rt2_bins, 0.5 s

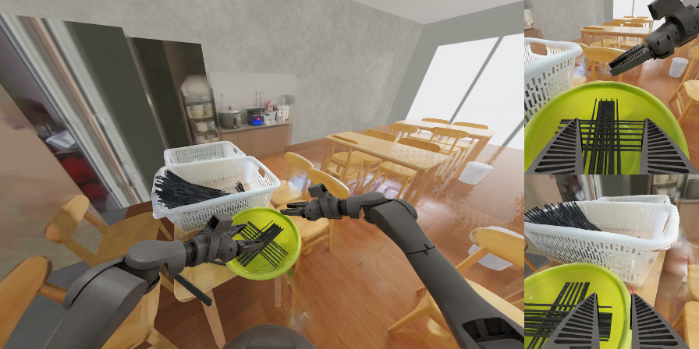R 573 -74 178, 50 71 -50, 77 -62 -11, 49. L 426 75 186, 62 -59 -51, -68 -73 0, 95. Base. Camera 48 26 672, 86 2 -51, 1 -100 -1

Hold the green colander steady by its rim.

0 128 128 128 128 128 128 149 128 128 128 128 128 128 52 146 121 129
